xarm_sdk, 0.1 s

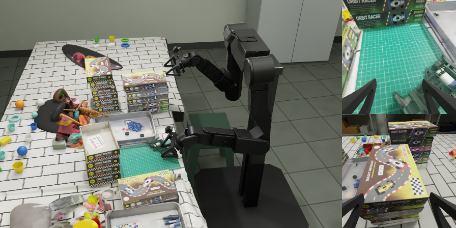R 366 -241 236, 93 0 -36, 0 -100 -2, 99. L 432 232 52, 85 -4 -53, -5 -100 0, 70. Camera 545 1630 1222, -9 -82 -56, -99 11 0
right.set_servo_cartesian([365.6, -241.4, 235.6, -177.4, -68.8, -2.5])
right.set_gripper_position(845)
left.set_servo_cartesian([431.8, 232.1, 52.5, -179.6, -57.9, -3.2])
left.set_gripper_position(596)

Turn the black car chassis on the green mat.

right.set_servo_cartesian([365.6, -242.3, 238.7, -177.4, -68.8, -2.5])
right.set_gripper_position(844)
left.set_servo_cartesian([434.7, 220.7, 69.9, -179.4, -51.9, -10.4])
left.set_gripper_position(613)
